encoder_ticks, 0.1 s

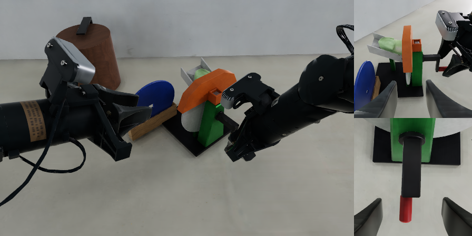R joints 22 95 -44 25 20 -42, 311 -136 70, 33 28 -90, 66 -75 1, 62. L joints -30 77 -26 39 -30 -27, 276 54 197, 59 -72 -37, -77 -64 1, 29. Camera 8 -15 451, 69 2 -72, 1 -100 -1
2302,3128,1546,2335,2272,1568,62,1703,2927,1750,2492,1712,1744,29

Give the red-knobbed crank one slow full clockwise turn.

2307,3152,1555,2364,2252,1544,62,1703,2927,1750,2492,1712,1744,30
